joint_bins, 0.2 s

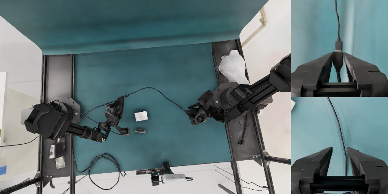R joints 40 -11 68 106 -42 -21, -33 -217 61, 34 60 -72, 60 -73 -33, 25. L joints -31 21 49 -89 -85 103, 38 127 118, 84 -54 -7, -12 -6 -99, 16. Camera -154 16 1007, 22 -1 -98, -9 -100 -1

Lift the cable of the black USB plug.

129 129 128 131 128 129 101 128 128 128 128 128 128 0
